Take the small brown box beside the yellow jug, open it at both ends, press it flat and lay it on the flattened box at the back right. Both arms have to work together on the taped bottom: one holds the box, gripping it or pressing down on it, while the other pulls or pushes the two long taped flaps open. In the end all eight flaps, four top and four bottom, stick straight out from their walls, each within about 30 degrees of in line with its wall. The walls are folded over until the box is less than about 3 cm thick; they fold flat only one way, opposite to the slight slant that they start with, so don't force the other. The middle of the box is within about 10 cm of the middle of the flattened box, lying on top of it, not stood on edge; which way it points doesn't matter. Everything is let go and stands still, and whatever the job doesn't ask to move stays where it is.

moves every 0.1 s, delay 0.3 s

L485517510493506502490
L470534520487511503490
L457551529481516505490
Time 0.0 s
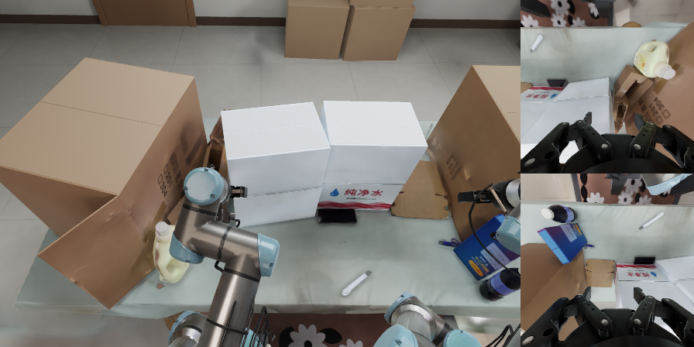C552 R656699379502587549400500503087 L470696384501586552400500503088

L448562535477520505490
L447571537476521505500
L448576537476521505500
L456581535477519505500
L462584533479518504500
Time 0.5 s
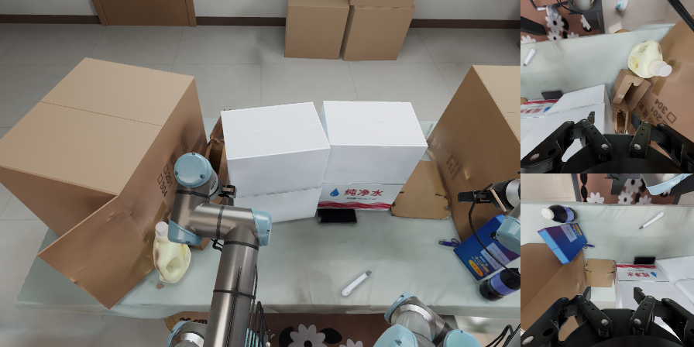C552 R656699379502587549400500503087 L460709391503593536402496517078

L471587530481516504500
L477588529482515504500
L481589528484514504500
L483591527484513504500
L487570520488510503500
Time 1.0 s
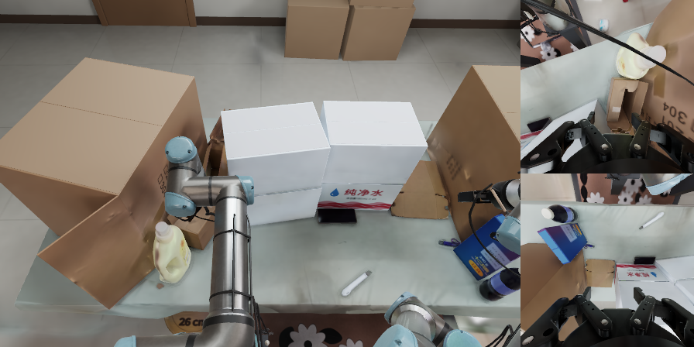C552 R656699379502587549400500503087 L448734401503599514407498537078

L492548513492506502500
L495528507495504501500
L497514503
L498507501
L499503501
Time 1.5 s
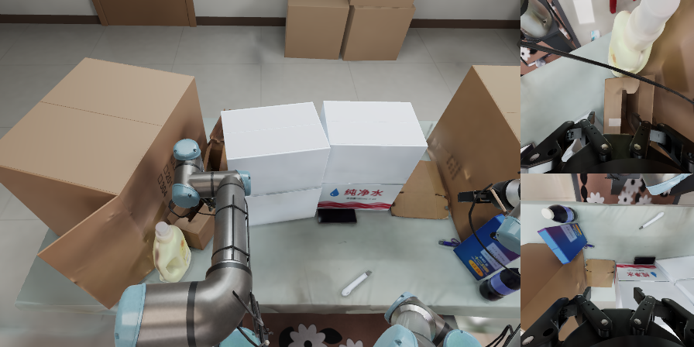C552 R656699379502587549400500503087 L444755408500600500412500547078

hold
hold
hold
hold
hold
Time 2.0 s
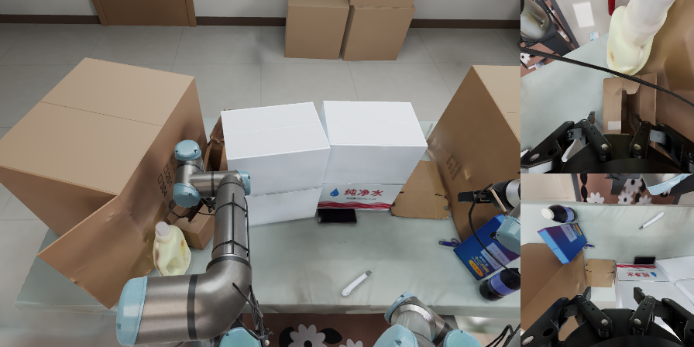C552 R656699379502587549400500503087 L444757408500600499412500548078

hold
L500513500
L501527500
L501539499
L501548499
L501550499
L501550499
L501538499
L501526499
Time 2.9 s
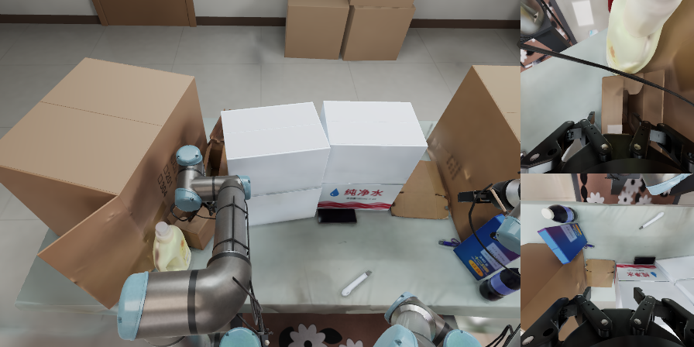C552 R656699379502587549400500503087 L444766408500600500412500547078

L501515499500500500460
L501508499500500500460
L501504499500500500460
hold
L500499499500500500460
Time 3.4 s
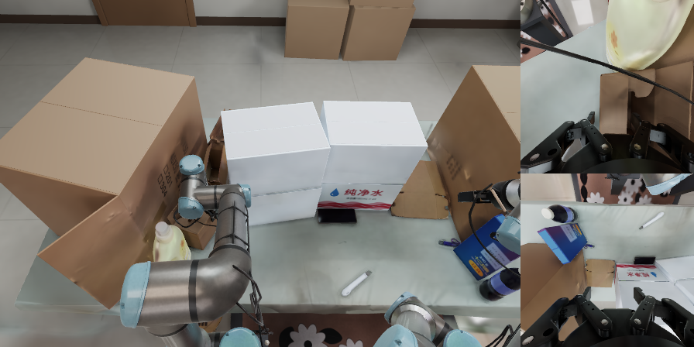C552 R656699379502587549400500503087 L444775408500600500412500547078

L500496499500500500460
L500496499500500500460
L500496499500500500460
L500496499
L499496499
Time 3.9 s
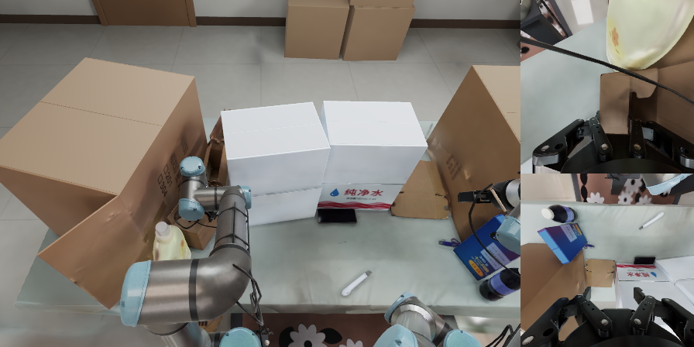C552 R656699379502587549400500503087 L444776408500600500412500547054

L499496499
L499497500
L499497500
L499498501
hold
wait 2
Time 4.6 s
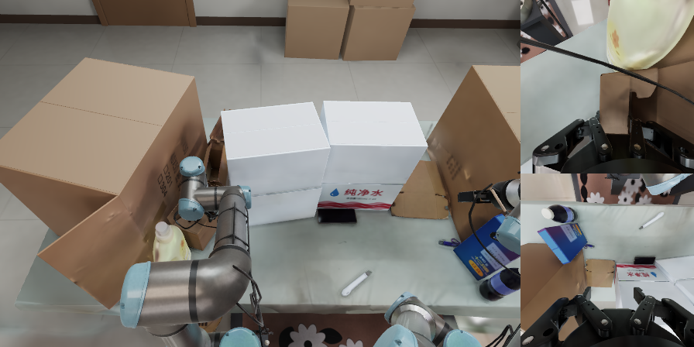C552 R656699379502587549400500503087 L444775408500600500412500547054

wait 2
L501486500
L501472500
L501441500
L502414500
L503393500
L503380499
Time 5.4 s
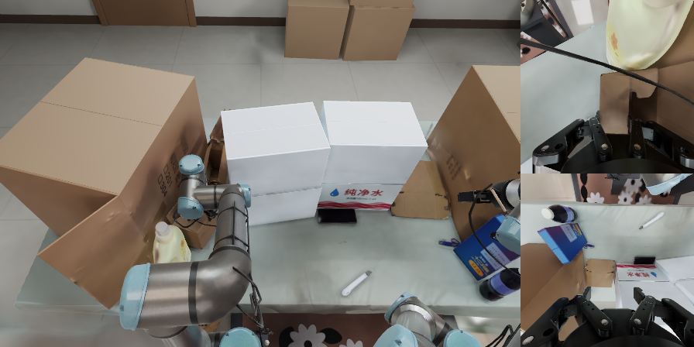C552 R656699379502587549400500503087 L444770408500600500412500547054

L503373499
L503369498
R480508501496498503462 L504368496
R460517503493497506462 L504368493
R441525504489495509462 L504379472
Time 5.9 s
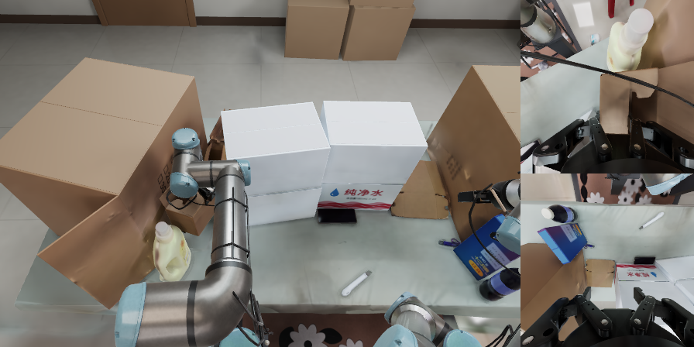C552 R656699379502587549400500503087 L444733409500600500412500547054

R429530505487494511490 L505391452500501500490
R423533505486493512470 L506420426500502500490
R420534505485493512486 L506445406
R418534505485493512500 L516476397500507500490
R417535505485493512500 L526500393499511500490
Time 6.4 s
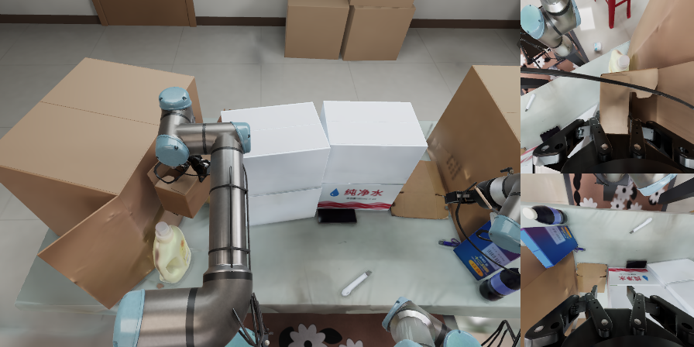C552 R642705380493591541400492499049 L445700402500600500412500548054

R417534505485493512500 L548528412499521500490
R417534505485493512500 L566549432499528500490
R417534505485493513500 L581566459500534500490
R417534505485493513500 L590575480500538500490
R417534505485493513500 L595581493500540500490
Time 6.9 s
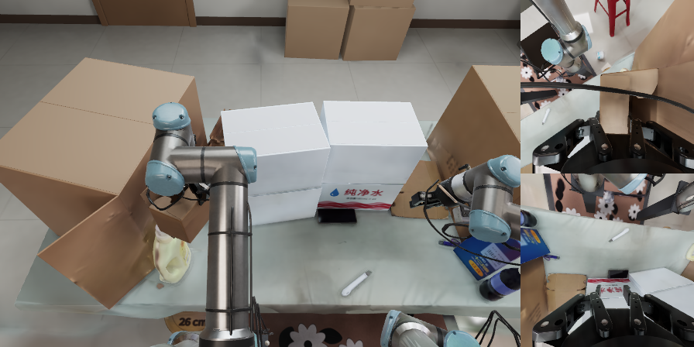C552 R617716382478594526402479493050 L453697373500600500418500558054

R417533505485492513500 L598583501500541500490
R417534505485492512500 L600585504500542500490
R418534505485493512500 L601585506500542500490
R424537503488494509500 L601585507500542500490
R431539502490495507500 L602585507500542500490
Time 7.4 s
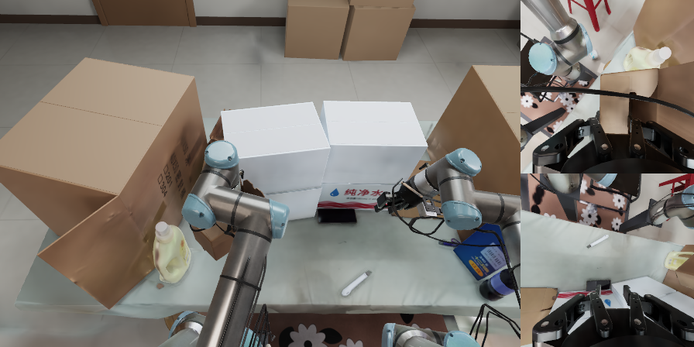C552 R593726384463593509407464491050 L481720369500600500448500585054

R443540500493496504500 L595587507500539500490
R453540499495497501500 L589588508500535500490
R461541498497498499500 L571587508500526500490
R467542497498499498500 L556586509500517500490
R470542496499500497500 L538576508500510501490
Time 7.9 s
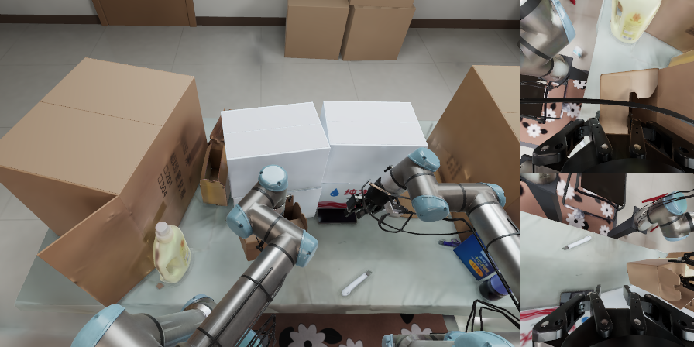C552 R572737386456590497411456490050 L511746371500600500488500599054

R472543496500500496500 L526566506499505501490
R479533497500500497500 L515551504
R486523497 L508539502
R492513498 L504526501
R496507499 L501516500
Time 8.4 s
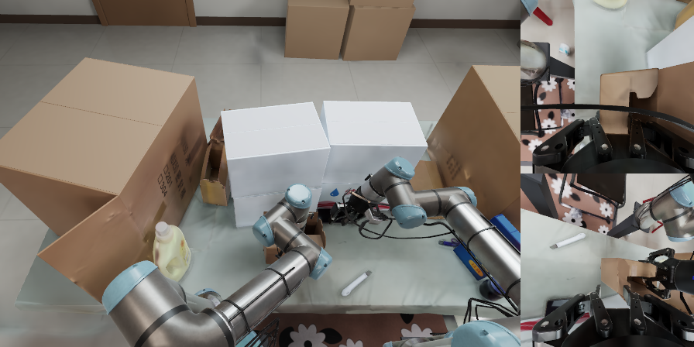C552 R562750385459591496410458490050 L526770374500600500503500600054

R498504499 L500509499
R499503499 L500505499
L500503499
L500502499
hold
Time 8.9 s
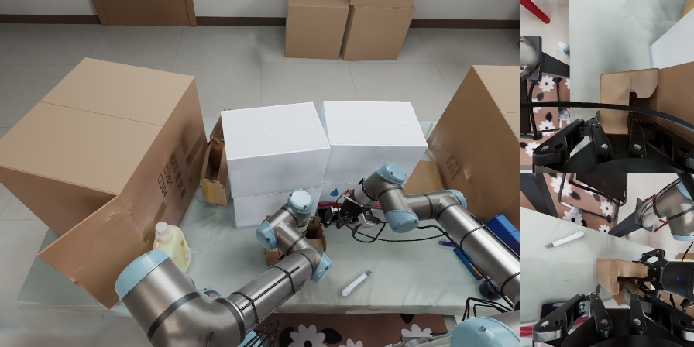C552 R561752385459591496409459490050 L526774374500600500503500600054

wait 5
R496509499500500498500
R493518499
R489526498500501496500
R487532497500501496500
R487532497501501496500
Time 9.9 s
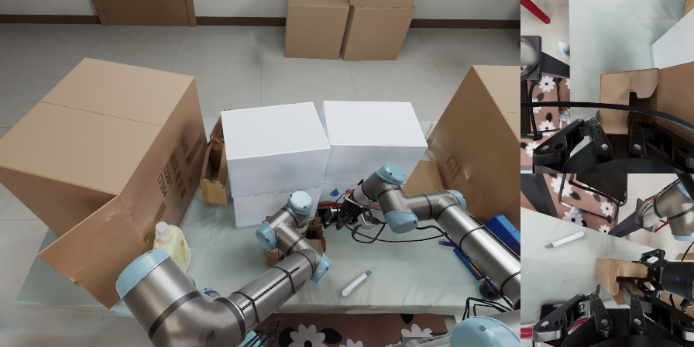C552 R560754384460591495409460490050 L526775374500600500503501600054

R487532498501500496500
R490525498500500498460
R493518499500500500460
R496511499499500504460
R498507500499500507490
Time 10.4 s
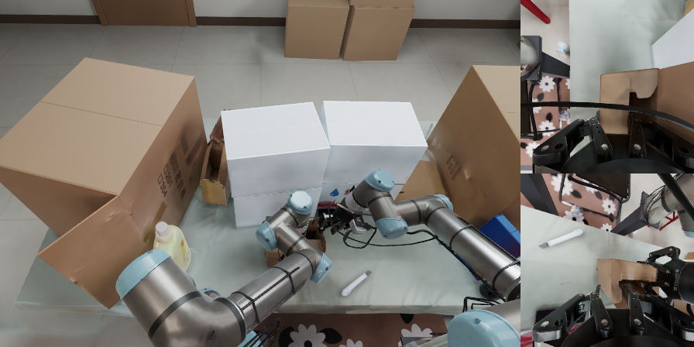C552 R557763384463593496408463490050 L526775374499600499503501600054

R500504500498500514460
R503504501498500519473
R505504501497500525488
R505503501497500530490
R506503501496500533493
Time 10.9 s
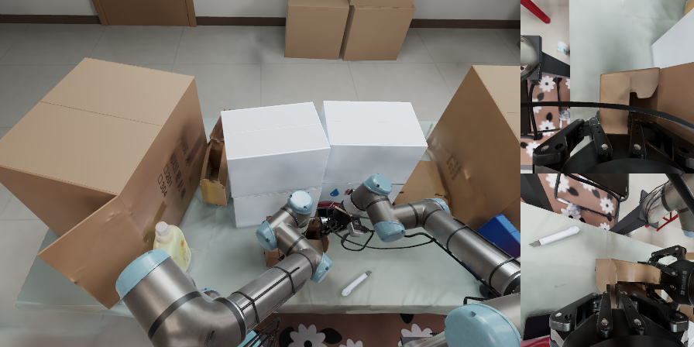C552 R555765384456590495411456490010 L526775374500600499503501600054

R504503501496501535500
R504503501496501536500
R504503501496501535500
R503503501496501532497
R503503501496501530497
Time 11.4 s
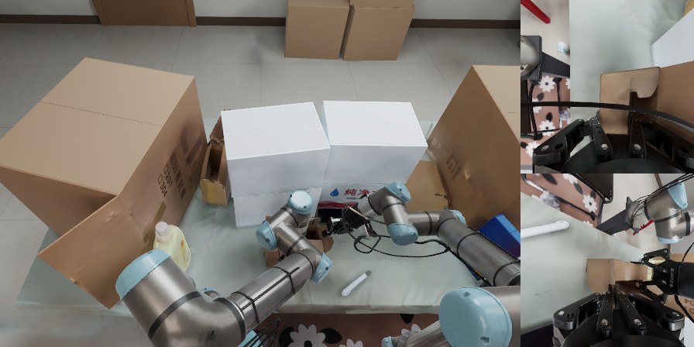C552 R557767384427568491432427492003 L526775374500600499503501600054

R502502501498501522497
R501501501499501514497
R500501501499501508497
R500500500500500504497
hold
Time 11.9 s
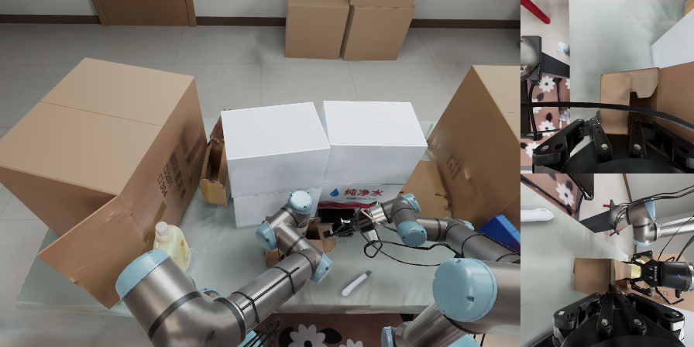C552 R558768384412546490454411495002 L526775374499600500503500600054

hold
hold
hold
hold
L501499499500500499517
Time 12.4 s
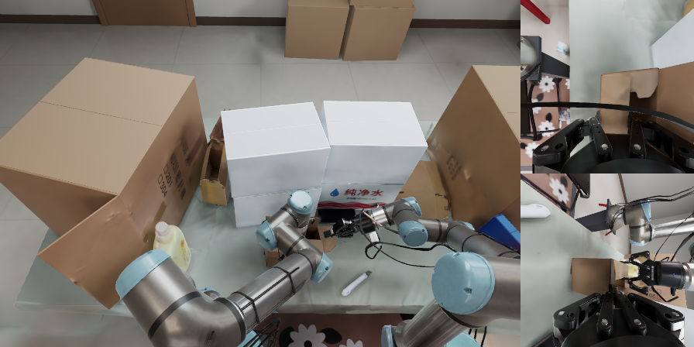C552 R558768384411544490456410495002 L526775374499600500503500600054

L501499499500500499517
L501479499500500499517
L501460500500500499517
L497454503497513503515
L493455507493525507500
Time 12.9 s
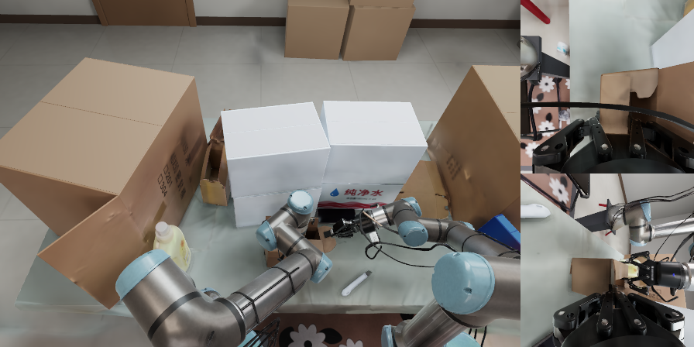C552 R558768384411544490457410495002 L526774374500600500503500600063

L488467511490540511500
L484477515487551514500
L482486517485558516500
L481491518483561517500
L480493519482563517500
